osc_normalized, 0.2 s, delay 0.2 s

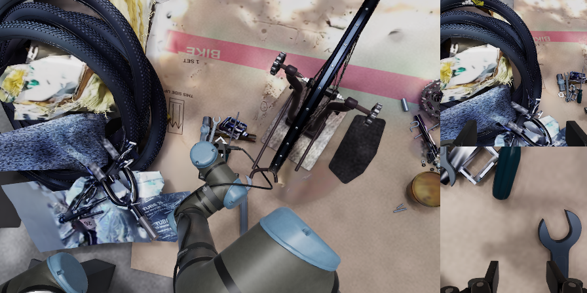R 454 6 95, -11 -12 -99, 16 -98 10, 50. L 375 434 752, 49 -1 -87, 0 -100 1, 87. Camera 381 -141 1217, 17 17 -97, 26 -96 -12

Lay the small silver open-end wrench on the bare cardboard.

[0.242, 0.219, -0.015, 0.054, -0.024, -0.098, -0.12, 0.000, 0.000, 0.000, 0.000, 0.000, 0.000, -0.99]
